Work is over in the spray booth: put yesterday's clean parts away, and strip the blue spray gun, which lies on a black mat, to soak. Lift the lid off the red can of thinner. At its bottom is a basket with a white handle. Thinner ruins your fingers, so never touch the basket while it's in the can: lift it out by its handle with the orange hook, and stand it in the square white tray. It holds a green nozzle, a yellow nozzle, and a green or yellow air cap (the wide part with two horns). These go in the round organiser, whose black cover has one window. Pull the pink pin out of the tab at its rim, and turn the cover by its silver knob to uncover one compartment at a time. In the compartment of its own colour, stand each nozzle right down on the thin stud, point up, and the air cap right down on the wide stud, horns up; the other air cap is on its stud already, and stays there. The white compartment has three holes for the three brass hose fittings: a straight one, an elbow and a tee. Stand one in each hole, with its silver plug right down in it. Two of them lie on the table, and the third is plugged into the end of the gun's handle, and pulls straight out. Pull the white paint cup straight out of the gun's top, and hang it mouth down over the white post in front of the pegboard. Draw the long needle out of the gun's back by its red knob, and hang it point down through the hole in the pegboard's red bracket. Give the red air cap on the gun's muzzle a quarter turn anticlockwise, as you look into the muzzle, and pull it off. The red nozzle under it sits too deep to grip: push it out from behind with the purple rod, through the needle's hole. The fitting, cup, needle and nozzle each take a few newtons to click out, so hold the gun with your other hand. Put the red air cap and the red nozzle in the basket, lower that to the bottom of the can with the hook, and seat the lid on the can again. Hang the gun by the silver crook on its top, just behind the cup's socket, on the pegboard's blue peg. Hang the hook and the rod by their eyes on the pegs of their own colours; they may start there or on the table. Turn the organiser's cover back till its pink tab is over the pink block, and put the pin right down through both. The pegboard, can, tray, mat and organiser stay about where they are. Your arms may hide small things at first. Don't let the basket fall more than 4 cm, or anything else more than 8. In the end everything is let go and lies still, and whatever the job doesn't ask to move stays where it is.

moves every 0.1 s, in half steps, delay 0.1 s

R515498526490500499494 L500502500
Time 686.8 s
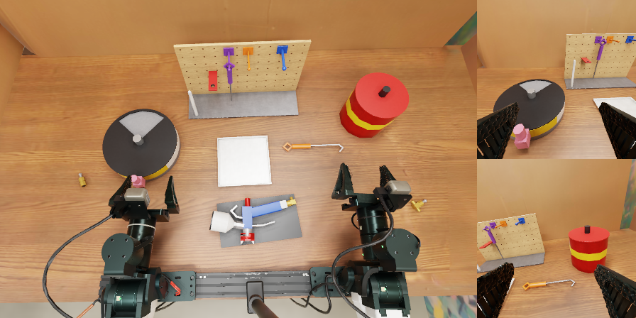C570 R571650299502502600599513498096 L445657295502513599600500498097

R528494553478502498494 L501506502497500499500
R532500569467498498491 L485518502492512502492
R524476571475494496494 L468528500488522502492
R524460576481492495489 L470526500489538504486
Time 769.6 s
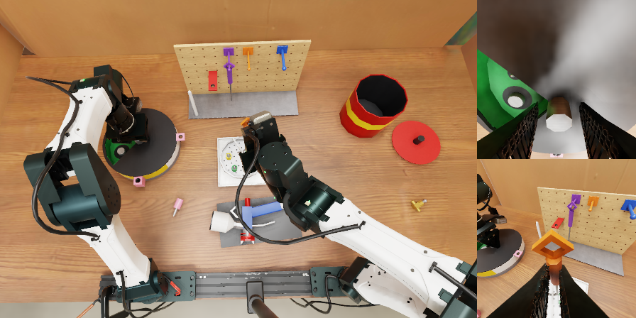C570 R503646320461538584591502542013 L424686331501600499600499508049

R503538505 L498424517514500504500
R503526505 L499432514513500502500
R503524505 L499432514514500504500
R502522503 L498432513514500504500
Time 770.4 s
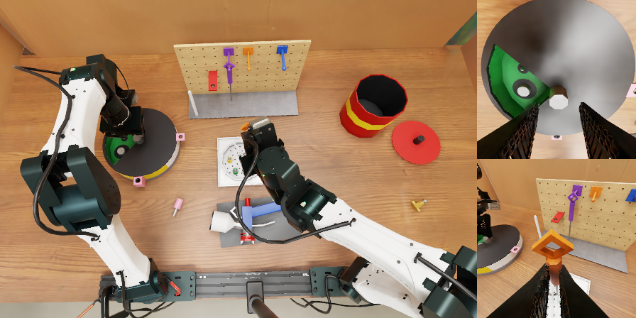C570 R503651320461538584591502542013 L424677332502600498600499508049

R502526503 L499450507511500503500
R504532503495500496490 L499458503508500502500
R504538503495500496490 L500466500503500501500
R506540503494500494490 L501468502
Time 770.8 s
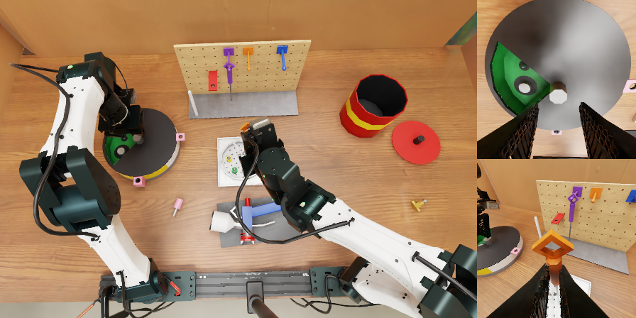C570 R503651321460536584591502542013 L424675331502600496600498508049

R506538503493500492490 L500472509508500502500
R507536501493500492490 L499480507508500502500
R505536502492500491490 L499480507508500502500
R507536501492500491490 L500480504507500501500
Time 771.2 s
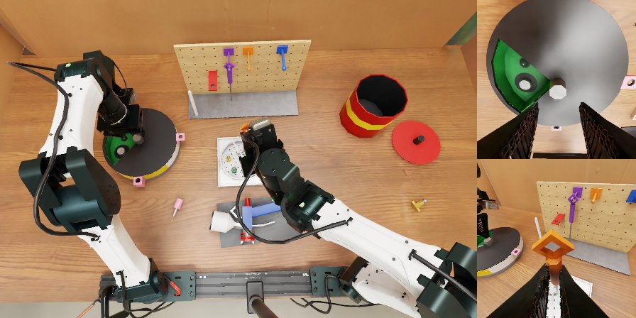C570 R503651321460535585591503542013 L424674331502600496600498508049

R507536501492500491490 L500480504505500502500
R504530500493500492490 L500480504505500502500
R504522500494500494490 L499480507507500501500
R504514500 L499482507507500501500
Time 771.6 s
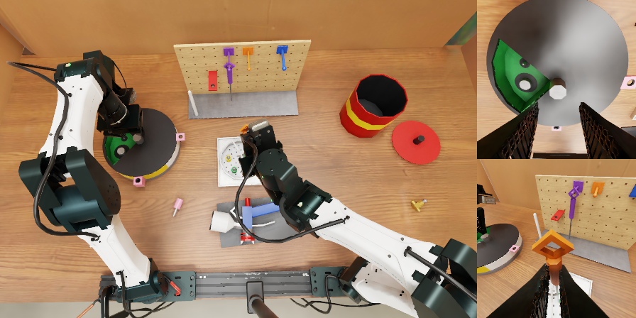C570 R503654321461538584591502542013 L424674331502600496600498508049

R504506500 L500482504
L500486504
L501492502
hold
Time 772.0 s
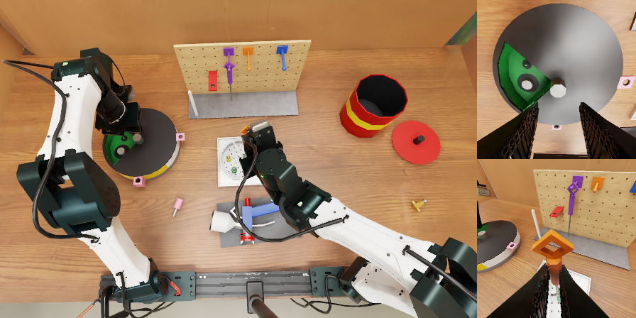C570 R503656321462539584591501541013 L424672331501600499600499508049

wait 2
R510496506503506498490
R522494511504514495490
R531494515506520494490
R538490518508524493490
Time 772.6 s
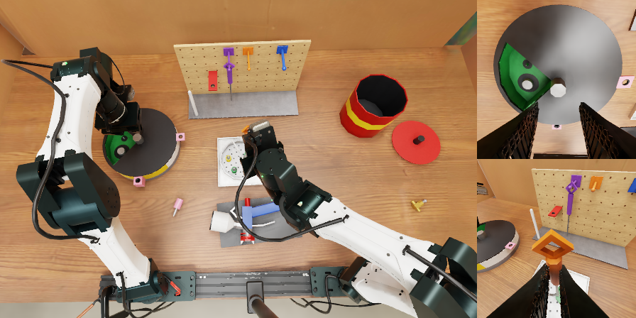C570 R504656321464540584592500540013 L424672331501600499600499508049

R531490515509520495490
R522492511507514496490
R510474510507510501490
R502452512510508506490
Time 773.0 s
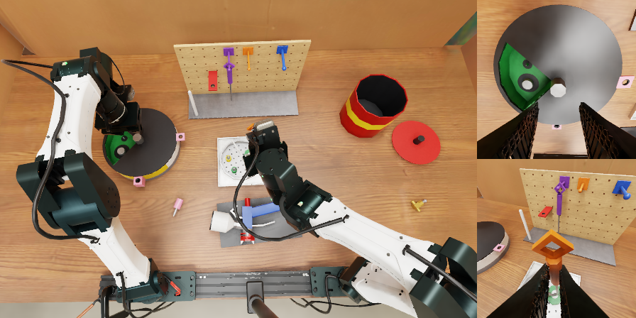C570 R508656322470539587594497533013 L424672331501600499600499508049

R501432511511506508490
R500412509511506508490
R499382510515506510490
R500364512516506512490
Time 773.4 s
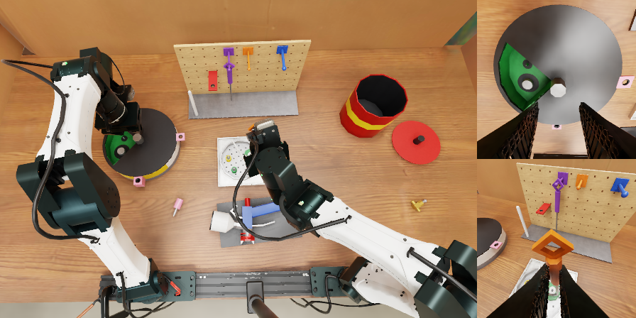C570 R509655322472542587594495533013 L424672331501600499600499508049

R500382509512504509490
R501404506507504505490
R501428506507504505490
R499438507511504508490
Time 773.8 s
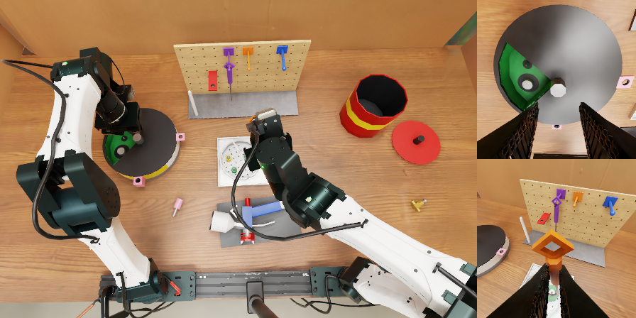C570 R509645322473543586594494532013 L424672331501600499600499508049

R499440507512504509490
R499442507512504509490
R499442507512504509490
R499442507512504509490
R501450506511504508490
